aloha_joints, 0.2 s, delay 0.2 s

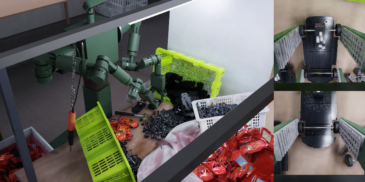R joints -7 115 114 52 9 20 -80, 366 146 27, -1 53 -85, 100 1 0, 59. L joints -101 -120 128 -100 25 129 -120, 365 222 32, -1 9 -100, 100 1 -1, 59. Camera 1213 -1298 1292, -46 68 -56, 83 56 0
[-1.754, -2.086, 2.229, -1.747, 0.430, 2.245, -2.089, 0.69, -0.117, 2.002, 1.988, 0.915, 0.164, 0.352, -1.393, 0.69]

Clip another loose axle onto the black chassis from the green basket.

[-1.754, -2.086, 2.229, -1.747, 0.431, 2.245, -2.090, 0.52, -0.127, 2.004, 1.985, 0.906, 0.161, 0.352, -1.398, 0.56]
